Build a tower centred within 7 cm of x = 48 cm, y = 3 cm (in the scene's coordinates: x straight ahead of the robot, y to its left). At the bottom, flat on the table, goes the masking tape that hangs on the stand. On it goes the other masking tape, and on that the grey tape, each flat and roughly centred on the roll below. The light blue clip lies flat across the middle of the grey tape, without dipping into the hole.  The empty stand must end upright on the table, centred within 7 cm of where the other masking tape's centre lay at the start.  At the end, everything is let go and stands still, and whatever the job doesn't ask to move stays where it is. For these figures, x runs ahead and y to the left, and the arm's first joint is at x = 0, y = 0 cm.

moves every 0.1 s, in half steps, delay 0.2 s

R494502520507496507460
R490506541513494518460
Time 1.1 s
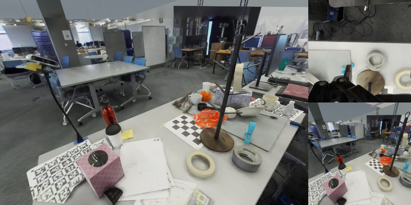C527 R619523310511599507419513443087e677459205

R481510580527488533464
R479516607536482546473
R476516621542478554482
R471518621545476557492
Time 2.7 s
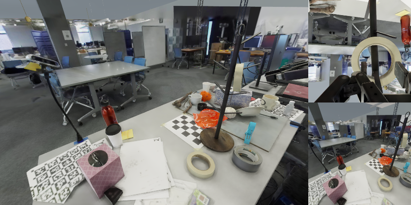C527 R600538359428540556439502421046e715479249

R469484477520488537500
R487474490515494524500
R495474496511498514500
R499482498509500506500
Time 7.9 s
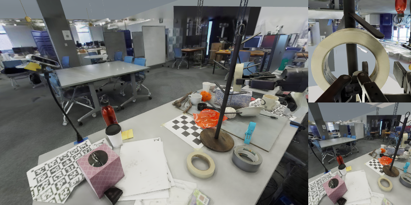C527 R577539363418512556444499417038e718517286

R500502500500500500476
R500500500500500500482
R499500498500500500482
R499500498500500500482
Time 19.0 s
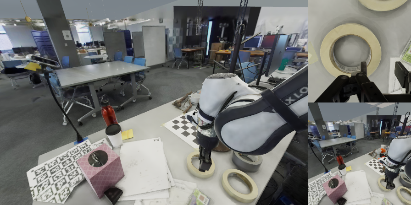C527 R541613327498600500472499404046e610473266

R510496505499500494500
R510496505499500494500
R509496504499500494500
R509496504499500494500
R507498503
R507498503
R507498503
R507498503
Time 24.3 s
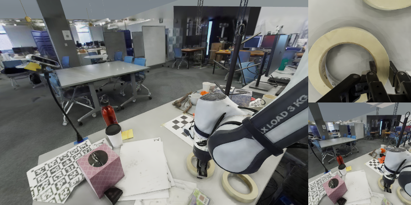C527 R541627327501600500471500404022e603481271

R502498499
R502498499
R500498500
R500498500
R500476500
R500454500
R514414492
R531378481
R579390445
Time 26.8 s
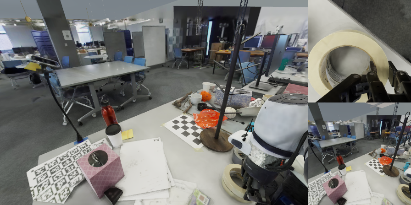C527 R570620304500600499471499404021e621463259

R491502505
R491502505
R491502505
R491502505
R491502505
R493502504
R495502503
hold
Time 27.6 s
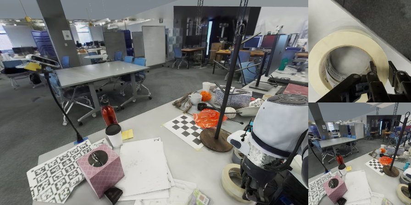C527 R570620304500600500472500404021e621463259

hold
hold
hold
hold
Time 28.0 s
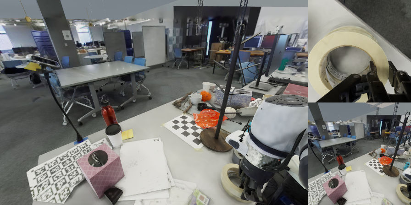C527 R569621304500600500472500404021e620463260

hold
hold
hold
hold
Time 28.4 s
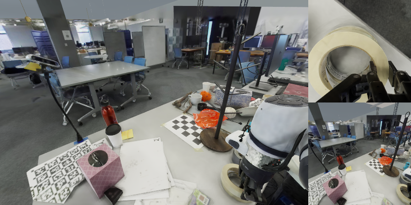C527 R569621304500600500472500404021e620463260

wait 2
R503498501500500500526
R502498499500500500526
R502498499500500500526
R502498499500500500517
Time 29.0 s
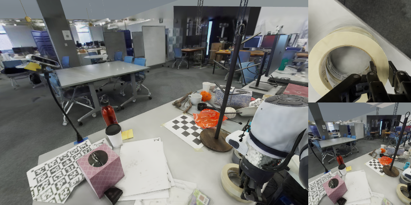C527 R569621305500600500471500404025e620463260

R502498499500500500508
hold
hold
hold
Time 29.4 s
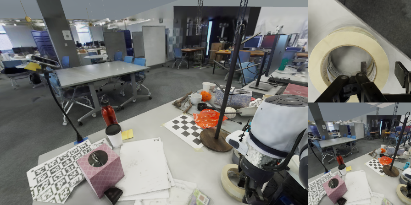C527 R569620305500600500471500404047e621463259

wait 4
R501476497
R501454497
R523426519500492500500
R546404537499484498500
R586422571497470499500
R618446596498460501500
R636474611498454501500
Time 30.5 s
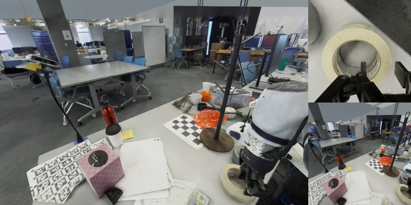C527 R571612308501600501475501403047e626460257

R640494613497452499500
R610502587497460499500
R577502563497468499500
R537502534498478501500
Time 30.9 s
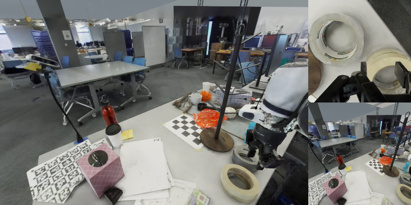C527 R590607325501600501494501400047e635457258

R510502517498486501500
R500504507497490502500
R499504506497494502500
R499504506497494502500
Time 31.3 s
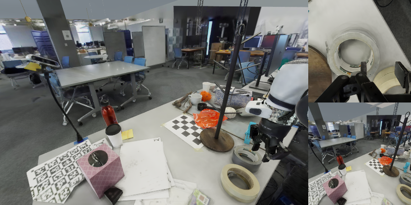C527 R597606331501600501503501400047e637457260

R499504506
R499504506
R499504506
R499504506
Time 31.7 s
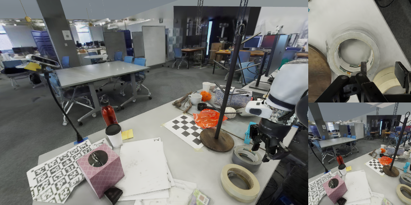C527 R597606331501600501505501400047e637457260

R496504505
R498504504
R497506502
R498506501
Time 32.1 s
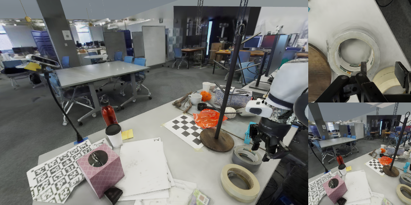C527 R597606331500600500506500400047e637457260

R498506501
R498506501
R498506501
R498506501
R498506501
R499504503
hold
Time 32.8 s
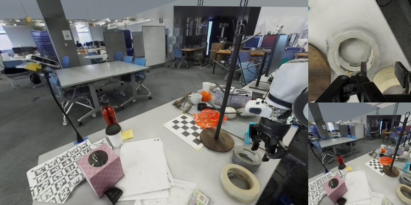C527 R597606331500600500506500400047e637457261

hold
hold
hold
hold
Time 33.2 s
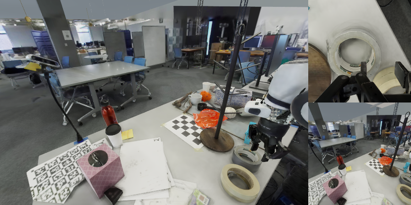C527 R597607331500600500506500400047e636458262

R499516498
R496532498
R494562499
R493584500
R493582504
R495572508
R497550511
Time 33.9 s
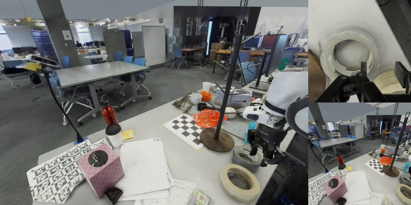C527 R596614330500600498506498400047e633460265

R497530514
R497514514
R497504511
R496500509
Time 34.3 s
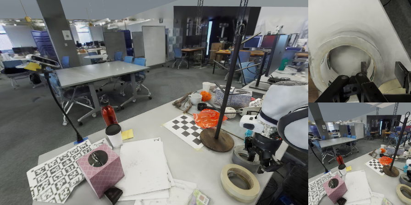C527 R596622329501600498506498400047e628464270

R497500507
R497500507
R499500506
R499500506
R499500506
R499500506
R499500506
hold
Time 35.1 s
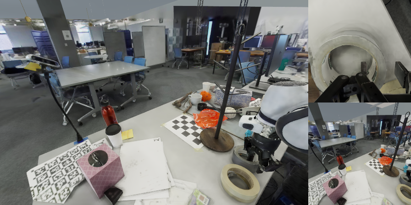C527 R596622330501600498506498400047e628465271

hold
hold
R502500496
R502500496
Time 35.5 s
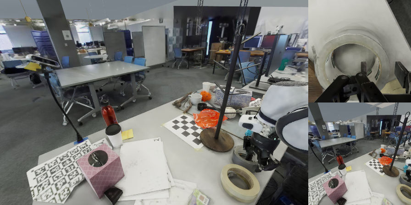C527 R596622331500600500506500400047e628465271

hold
hold
hold
hold
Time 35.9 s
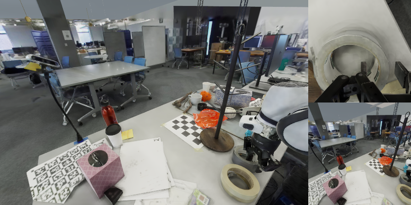C527 R596622331500600500506500400047e628465271

R500498500500500500460
R500498500500500500460
R500498500500500500460
R500498500500500500466
R500498500500500500476
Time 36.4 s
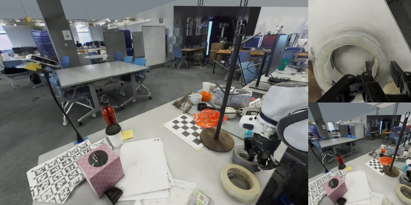C527 R596622331500600500506500400029e628465271

R500498500500500500483
R501498497499500498484
R501498497499500498484
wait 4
R501478497
R501458497
R501418497
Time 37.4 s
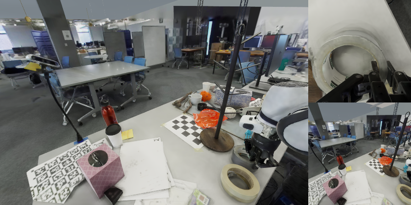C527 R596622331500600500506500400016e628465271

R500382500
R482366483
R466362464
R436402422
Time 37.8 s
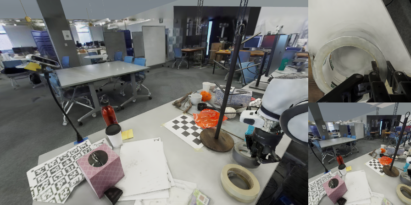C527 R596615331501600499507499400016e631461266

R412444387
R398482365
R393504361
R421528398
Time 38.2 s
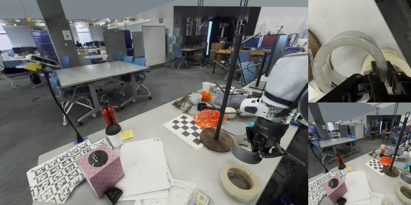C527 R586601322500600499507499400016e638456256

R448544438
R476546480506504501490
R492546502506504501490
R495534510
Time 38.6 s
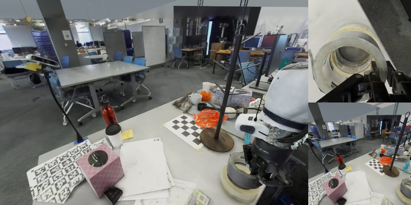C527 R574604304501600498508498400015e635456252

R493522511
R493512511
R491504512
R491502512
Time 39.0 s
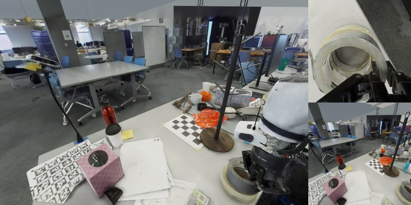C527 R574609304501600499507498400015e631457255

R491500512
R491500512
R491502512
R493502511
R493502511
R493502511
R493502511
R493502511
R494502509
R495502508
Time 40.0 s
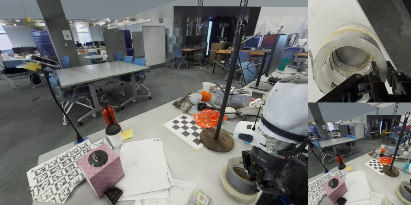C527 R573609304501600499507499400015e631457255

R497500507
R496500505
R496500505
R496500505
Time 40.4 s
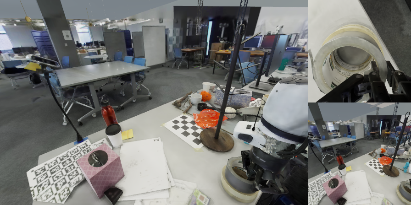C527 R573610305500600500506500400015e631457255

R498500504
R498500504
R498500504
R498500504
R498500504
R498500504
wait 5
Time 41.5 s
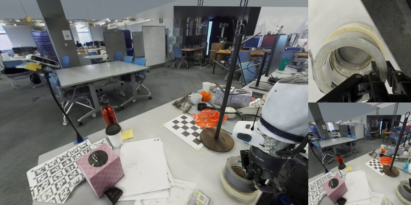C527 R573610305500600500506500400015e631458255

hold
R500500500499500498531
R500500500499500498531
R500500500499500498530
R503500498497500499522
R505502497497500499513
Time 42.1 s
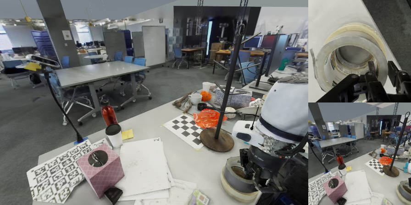C527 R572610306500600501506501400029e630458255

R505502497
R504502495
R504502495
R504502495
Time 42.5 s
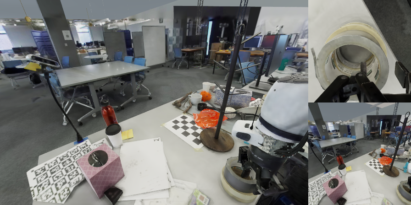C527 R572609306500600501506501400047e631458255

R504502495
R504502495
R504502495
R504502495
R502478496
R502452496
R517408513499498506512
R534368528498496515512
R568354557496494528510
